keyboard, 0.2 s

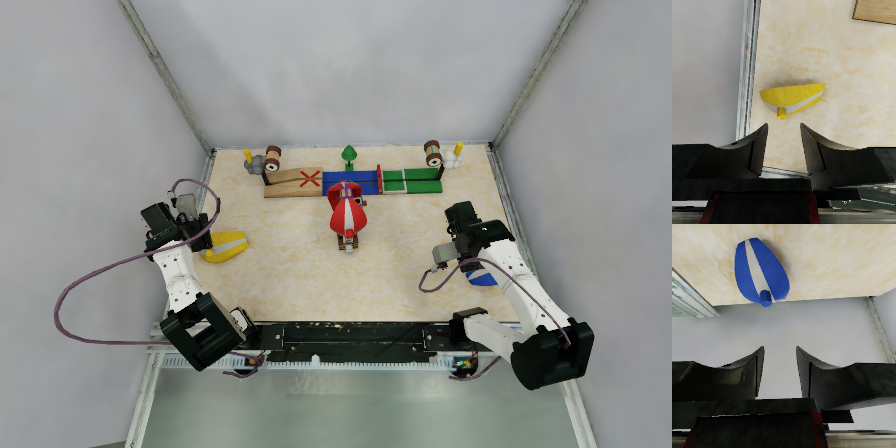R 400 794 355, 47 85 25, -17 -19 97, 49. L -436 823 413, -11 78 62, 99 2 15, 50. Camera 972, -3 87 49, 100 4 0

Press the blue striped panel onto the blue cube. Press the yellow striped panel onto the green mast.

R> d13 f10 s3 k2 q2 l3 x1 L> a1 f13 k2 q2 l1 x1
